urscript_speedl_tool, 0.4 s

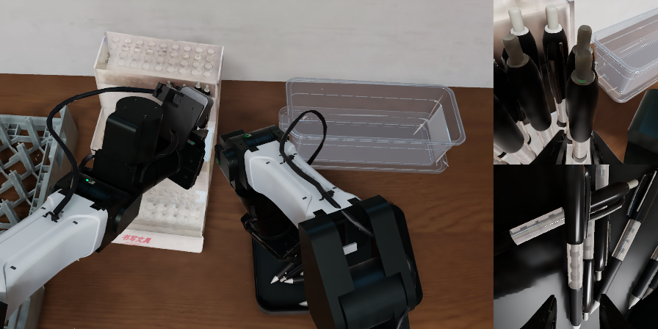R 146 836 370, 39 91 -14, 57 -36 -74, 26. L -10 680 487, 50 44 75, 83 -1 -55, 15. Camera 879, 8 84 54, 100 -9 0

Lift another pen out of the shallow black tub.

speedl(in_tool([-0.004, -0.001, 0.015, -0.04, -0.01, -0.01]), a=5) # right
rq_move(185) # right
speedl(in_tool([-0.027, 0.005, -0.135, 0.00, 0.01, -0.11]), a=5) # left
rq_move(181) # left
